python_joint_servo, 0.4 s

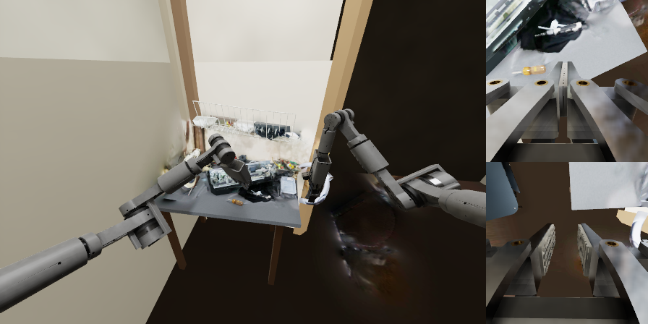R joints -35 71 84 -82 43 126 -44, 578 -282 203, 4 -1 -100, 97 -23 4, 24. L joints 11 105 -60 -61 -31 89 -29, 650 -12 202, 42 -29 -86, -57 -82 0, 0. Torso joints 26. Base. Camera 53 -2 675, 87 1 -50, 0 -100 -1
right.servo_j([-0.611, 1.244, 1.471, -1.439, 0.754, 2.201, -0.775])
right.gripper.move(0.024)
left.servo_j([0.186, 1.831, -1.054, -1.060, -0.548, 1.558, -0.503])
left.gripper.move(0.000)
torso.move(0.026)
base.move(0.000, 0.000, 0.000)

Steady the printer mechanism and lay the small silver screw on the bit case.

base.move(0.019, 0.000, 0.018)
